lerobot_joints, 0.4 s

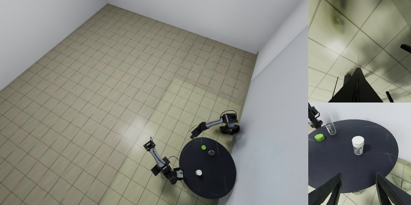R joints -4 33 19 -29 -48 -35, 195 -199 528, 54 70 -46, 79 -61 1, 60. L joints 53 129 57 -19 6 -8, 204 548 264, 7 -8 -99, 86 -49 10, 0. Camera 40 -434 2056, -36 30 -88, 65 76 0
{"right_j1.pos": -4.0, "right_j2.pos": 32.9, "right_j3.pos": 18.6, "right_j4.pos": -29.0, "right_j5.pos": -47.8, "right_j6.pos": -35.1, "right_grip.pos": 61, "left_j1.pos": 52.5, "left_j2.pos": 128.7, "left_j3.pos": 56.6, "left_j4.pos": -19.0, "left_j5.pos": 6.2, "left_j6.pos": -7.6, "left_grip.pos": 0}

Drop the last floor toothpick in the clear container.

{"right_j1.pos": -4.0, "right_j2.pos": 32.9, "right_j3.pos": 18.6, "right_j4.pos": -29.0, "right_j5.pos": -47.8, "right_j6.pos": -35.1, "right_grip.pos": 62, "left_j1.pos": 43.7, "left_j2.pos": 109.9, "left_j3.pos": 56.6, "left_j4.pos": -43.1, "left_j5.pos": 11.2, "left_j6.pos": -24.2, "left_grip.pos": 0}
